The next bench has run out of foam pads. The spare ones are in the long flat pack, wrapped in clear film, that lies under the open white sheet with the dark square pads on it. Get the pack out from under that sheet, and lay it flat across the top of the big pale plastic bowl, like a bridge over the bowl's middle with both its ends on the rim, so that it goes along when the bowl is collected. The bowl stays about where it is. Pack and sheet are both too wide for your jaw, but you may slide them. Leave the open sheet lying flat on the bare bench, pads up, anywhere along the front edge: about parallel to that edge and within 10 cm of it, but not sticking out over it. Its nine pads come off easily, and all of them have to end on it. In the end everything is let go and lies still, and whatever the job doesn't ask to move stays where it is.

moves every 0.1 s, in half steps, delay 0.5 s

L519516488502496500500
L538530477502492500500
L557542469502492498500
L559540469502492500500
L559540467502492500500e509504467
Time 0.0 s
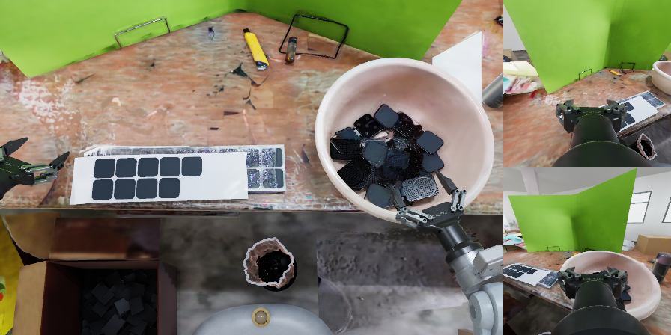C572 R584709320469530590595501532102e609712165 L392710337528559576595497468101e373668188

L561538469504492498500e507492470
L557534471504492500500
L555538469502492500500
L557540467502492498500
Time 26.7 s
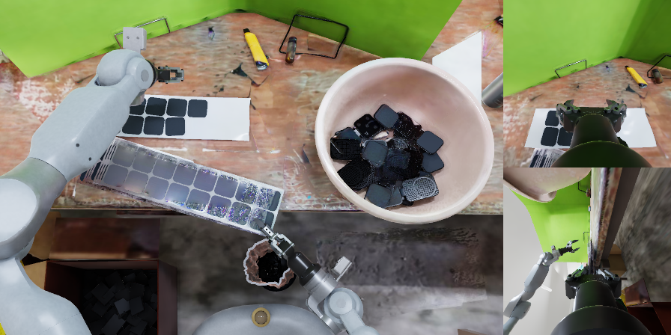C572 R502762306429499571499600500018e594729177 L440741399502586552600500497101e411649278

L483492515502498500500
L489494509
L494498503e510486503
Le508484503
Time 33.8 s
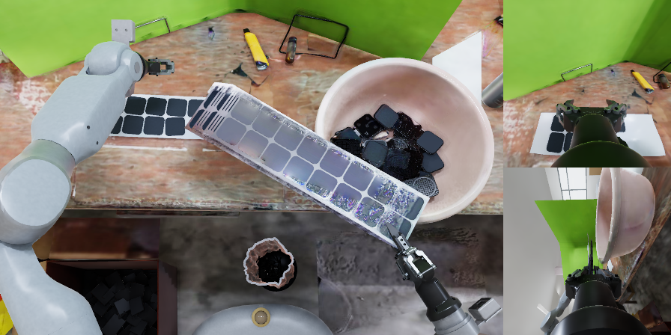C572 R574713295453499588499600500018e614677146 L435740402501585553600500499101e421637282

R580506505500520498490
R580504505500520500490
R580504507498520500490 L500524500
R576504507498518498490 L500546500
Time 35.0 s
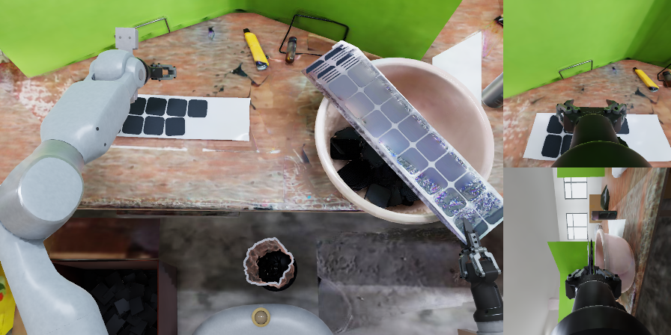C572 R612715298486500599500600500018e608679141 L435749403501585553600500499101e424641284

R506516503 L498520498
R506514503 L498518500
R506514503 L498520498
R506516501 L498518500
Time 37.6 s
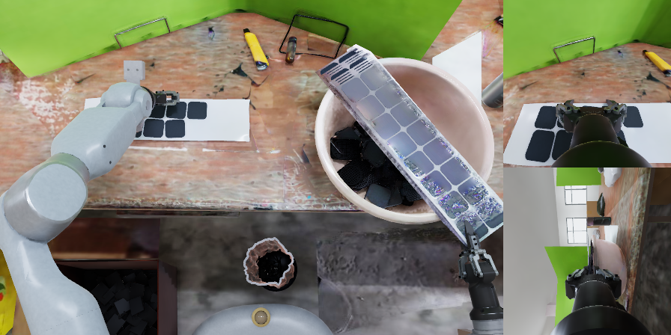C572 R616723298489499599500600501018e608684143 L434766392500586551600501499101e419646283

R502508498 L506500428488502499500
R502508498 L502502454492500499500
R502506498 L503502460494500499500
R502506498 L504500458494500499500
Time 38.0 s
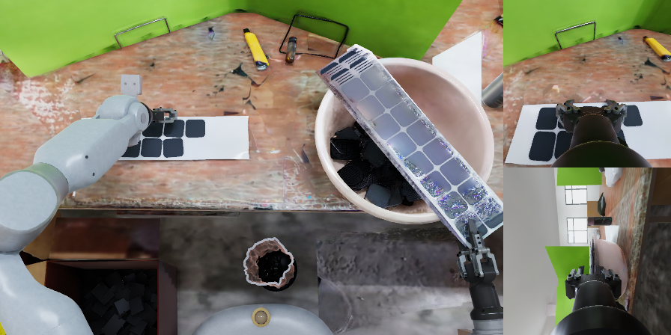C572 R616722298489499599500600501045e608684143 L434766378500590543600501499101e413641278

R502506498 L502500456492500499500
R502506498 L502502472
R502506498 L502500478
R502506498 L500498478496500500500
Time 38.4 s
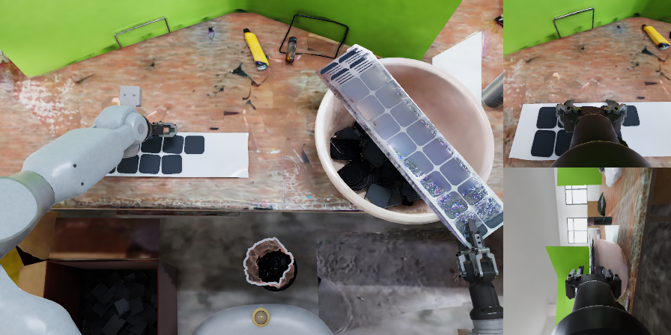C572 R616723298489499599500600501045e608684143 L434766366500593538600500498101e409637275

R502504498 L500498478
L499498484496500500500
L499500484
L499500484
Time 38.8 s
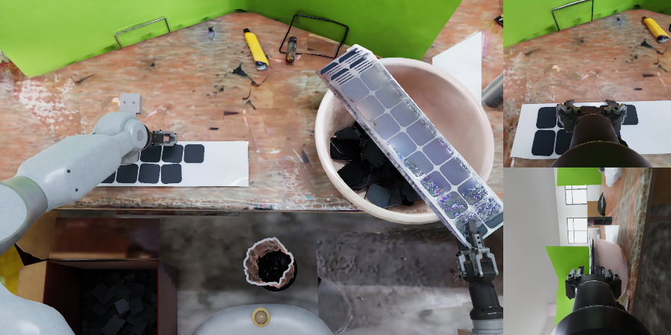C572 R616723298489499599500600501045e608684143 L434767361501594535600500498101e407635273

L499500484498500500500
L501500486
L501498492
L500498496
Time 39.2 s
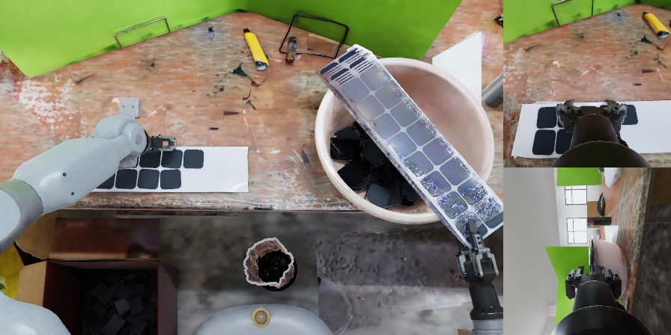C572 R616723298490499599500600501045e608684143 L434767357501595533600500498101e406634272

hold
hold
hold
hold
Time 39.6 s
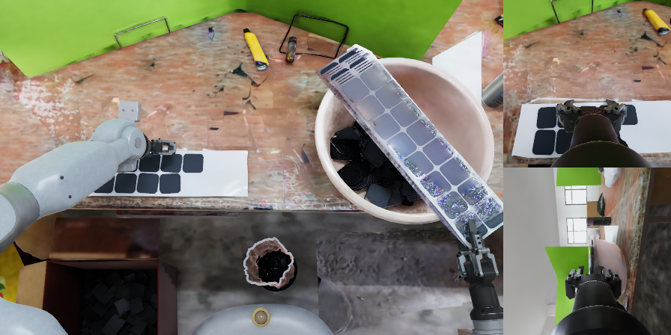C572 R616723298489499599500600501045e608684143 L434767354501595532600500498101e405633271

hold
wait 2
R502500480 L499470506
R504500458 L499440510
R506502450 L503428516
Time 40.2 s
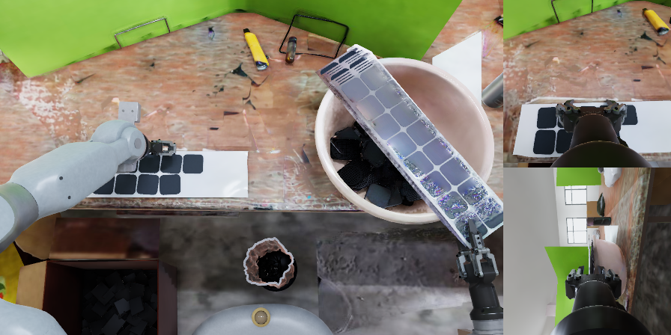C572 R616723298489499599500600501045e607683142 L434767354501595532600500498101e405632270

R506500454 L506432503
R506500458 L505438494
R505500462 L505446492
R505500468 L505458492
R504500482 L503476494
R504500482 L502492498
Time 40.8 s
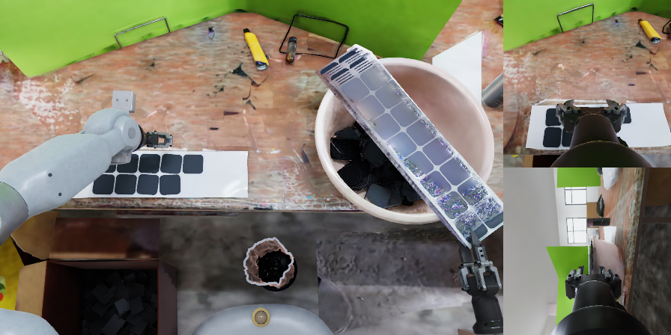C572 R617723288489499599499600501045e603679139 L434752356500595532600500499101e404626267

R504498478
R504500476
R504500482 Le515490507
R503500484 Le517488508
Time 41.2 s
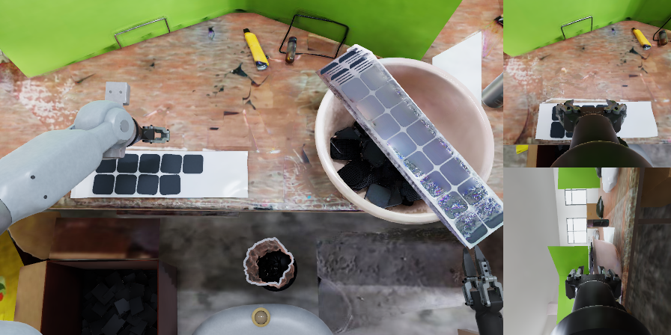C572 R617724283489500599499600500045e601675136 L434745355501595532600500498101e403622264

R503500484e504480498
R503500484e506476499
R501502486
R501500492
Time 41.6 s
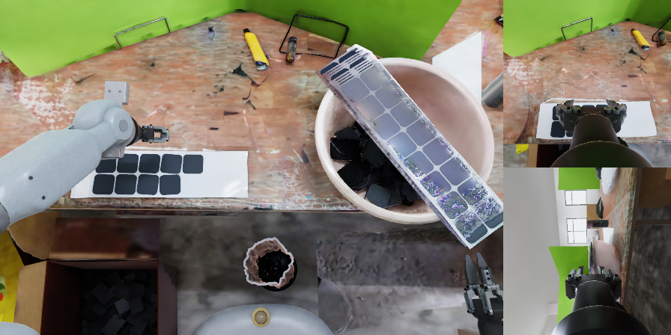C572 R618723279489499599499600501045e600673135 L434745354501595532600500499101e403621263

hold
Le510494505
Le510494505
hold
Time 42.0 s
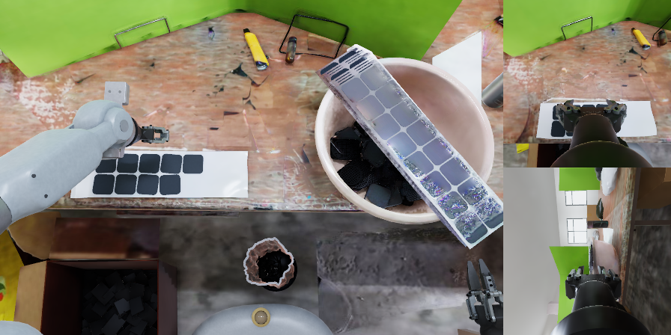C572 R618723276489499599499600501045e600670134 L434745354501595532600500498101e405620264

hold
hold
hold
hold
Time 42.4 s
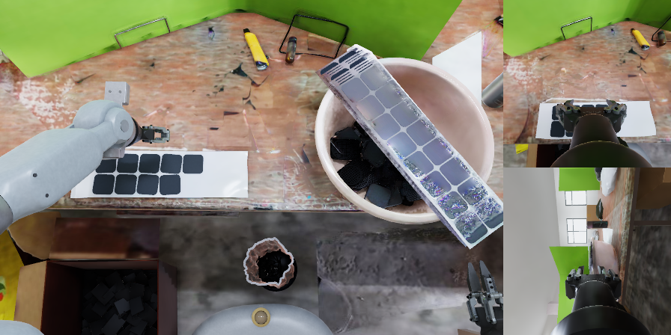C572 R618723276489499599500600501045e600669134 L434745354501595532600500498101e405619264

hold
hold
hold
hold
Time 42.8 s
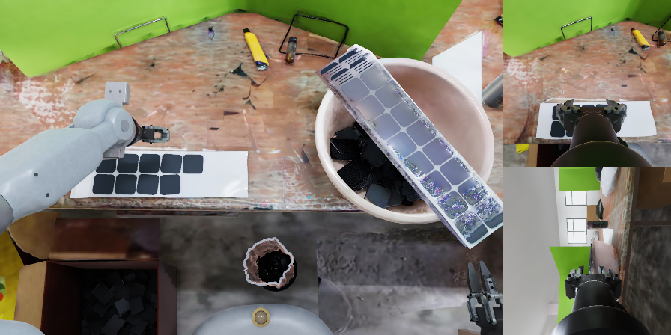C572 R618723276490499599500600501045e600669134 L434745354501595532600500498101e406619264

hold
hold
hold
hold
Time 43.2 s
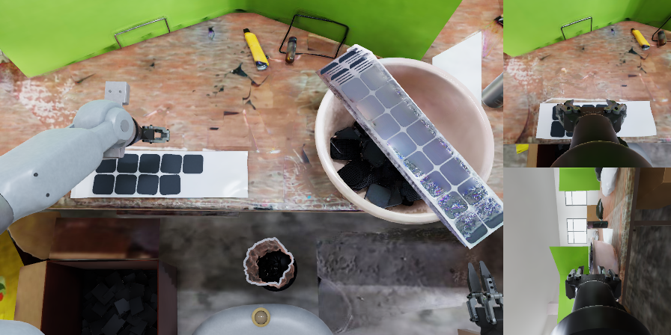C572 R618723276490499599500600501045e600669134 L434745354501595532600500498101e406619264

hold
hold
hold
hold
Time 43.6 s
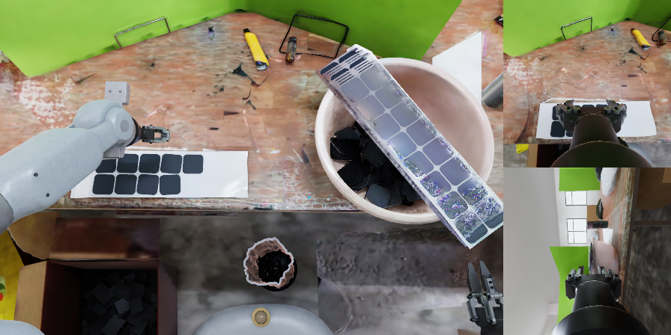C572 R618723276490499599500600501045e600669134 L434745354501595532600500498101e406619264

done
